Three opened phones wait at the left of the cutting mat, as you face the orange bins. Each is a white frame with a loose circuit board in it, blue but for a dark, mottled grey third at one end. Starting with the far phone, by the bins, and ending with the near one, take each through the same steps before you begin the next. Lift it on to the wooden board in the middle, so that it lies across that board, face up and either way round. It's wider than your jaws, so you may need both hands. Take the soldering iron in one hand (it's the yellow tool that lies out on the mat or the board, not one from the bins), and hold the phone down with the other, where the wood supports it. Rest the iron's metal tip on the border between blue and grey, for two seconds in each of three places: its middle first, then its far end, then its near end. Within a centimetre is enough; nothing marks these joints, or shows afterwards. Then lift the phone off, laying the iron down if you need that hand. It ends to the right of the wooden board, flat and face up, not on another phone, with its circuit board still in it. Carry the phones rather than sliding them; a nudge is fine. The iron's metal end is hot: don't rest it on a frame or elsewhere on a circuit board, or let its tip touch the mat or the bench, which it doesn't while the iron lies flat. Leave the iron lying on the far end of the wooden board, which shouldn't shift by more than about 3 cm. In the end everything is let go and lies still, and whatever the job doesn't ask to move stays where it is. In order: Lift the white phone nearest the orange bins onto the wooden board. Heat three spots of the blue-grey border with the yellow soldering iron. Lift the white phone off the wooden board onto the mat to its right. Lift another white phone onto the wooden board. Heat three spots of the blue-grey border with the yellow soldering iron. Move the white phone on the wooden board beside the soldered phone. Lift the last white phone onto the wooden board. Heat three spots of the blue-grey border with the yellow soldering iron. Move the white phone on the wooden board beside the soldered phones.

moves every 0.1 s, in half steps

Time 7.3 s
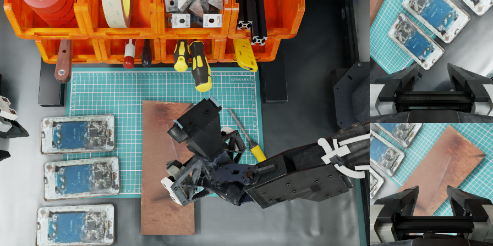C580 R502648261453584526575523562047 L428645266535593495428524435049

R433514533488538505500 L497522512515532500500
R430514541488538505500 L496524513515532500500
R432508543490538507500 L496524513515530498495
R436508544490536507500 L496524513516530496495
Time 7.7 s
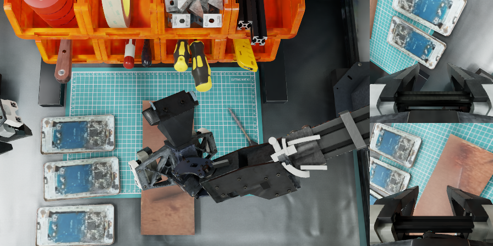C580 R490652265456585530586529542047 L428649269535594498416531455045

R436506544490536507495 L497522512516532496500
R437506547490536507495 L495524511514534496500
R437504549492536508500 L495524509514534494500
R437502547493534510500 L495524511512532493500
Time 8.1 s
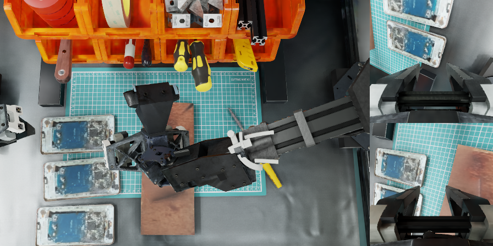C580 R479656271459585535591535522042 L427654272538593501410537478044

R459496534496522507500 L497514503508520494500
R467500530496520505500 L499518502505516495495
R466502526496518507500 L501522502505516495495
R467504530496518507500 L501526504504516495500
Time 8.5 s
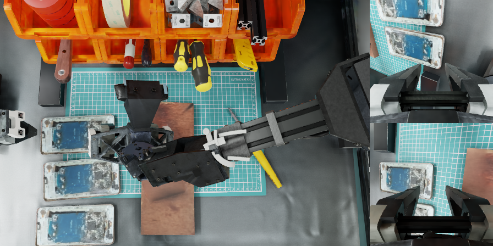C580 R472660274461584537592538510042 L427657272541591501409541491040

R471498529496514505500 L499520504503512497500
R481498522499510504500 L501520502
R489500518499506502500 L504520501
R492498512 L504520501
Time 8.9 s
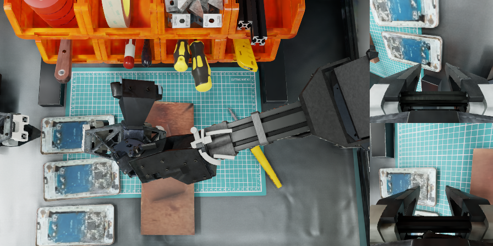C580 R470663276462584538592539506042 L428661272542591500409542497040

R492498512 L504518501
R492498514 L503518503
R492496514 L503518503
R492494514 L503518503
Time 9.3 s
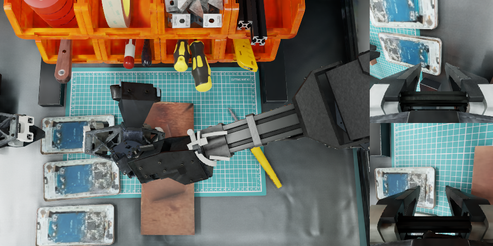C580 R469666276462584539592539506042 L428664272542591500409542497040

R492490514 L502512501
R494484515 L501504502
R496478515
R496476515
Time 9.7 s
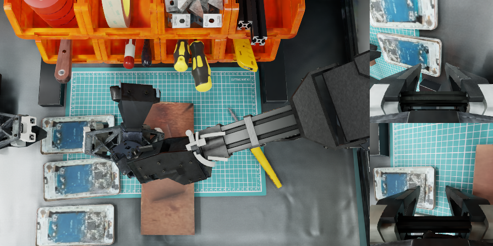C580 R469667275462584539592539506042 L429665273542591500409542497040

R496480515
R496480515
R497480512
R496480507
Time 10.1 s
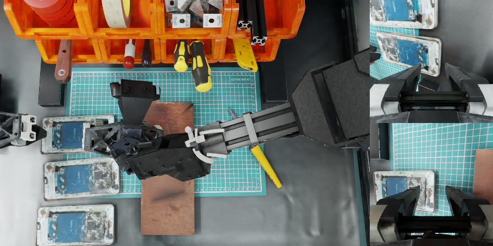C580 R468667277463584539592539505042 L429665273542591500409542496040

R498482501
R498484501
R498490499
R499494502
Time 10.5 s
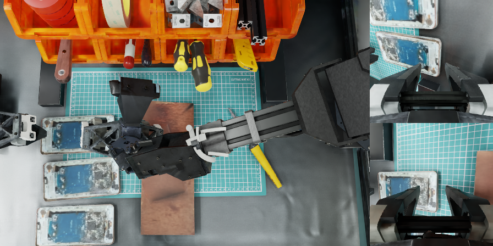C580 R468665277462584539592540504042 L429665273542591500409542495040

hold
hold
hold
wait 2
R496514499 L502510501500498500500
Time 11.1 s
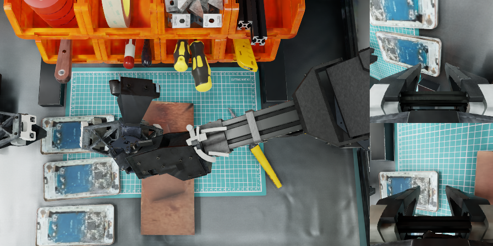C580 R468665277461584539591540504042 L429665273542591500409542495040

R493526496500496500500 L504516499
R491534495 L504520499500496500500
R492542498 L504520501
R498540499 L499516502
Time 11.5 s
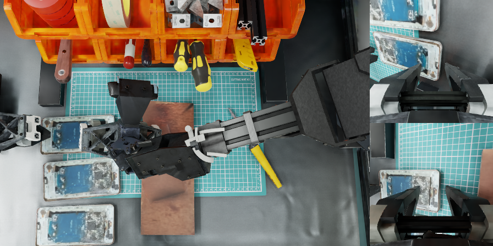C580 R467666277460583538591541506042 L430668273542591501410542493040

R498532499 L500510500
R498526501 L501506502
R496526501 L506502502
R494524500 L506502502
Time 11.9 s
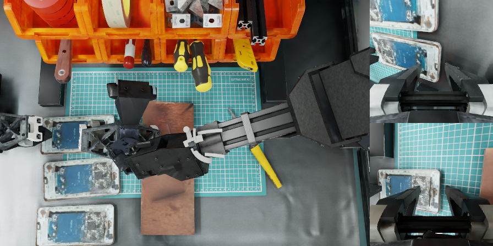C580 R466667277459583538591542507042 L430669273542591501409542493040

R494524500 L510500501
R494524500 L513498499
R493528502 L515496498
R494530500 L515496498
